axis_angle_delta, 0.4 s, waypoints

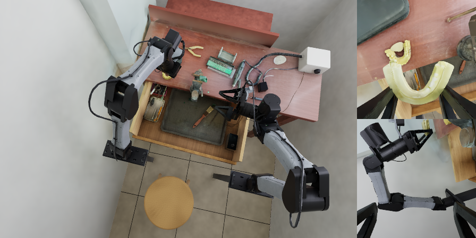R 290 -61 223, 15 98 -12, -30 -7 -95, 98. L 422 188 119, 15 -7 -99, -32 -95 2, 57. Camera -6 45 962, 24 6 -97, 23 -97 0

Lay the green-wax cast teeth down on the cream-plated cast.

right position: -0.4 -0.9 0.2; rotation: 0.13 -0.32 0.94 1.1; gripper: 9.8
left position: 2.4 2.6 -1.5; rotation: 0.11 0.61 0.79 17.6; gripper: 4.9
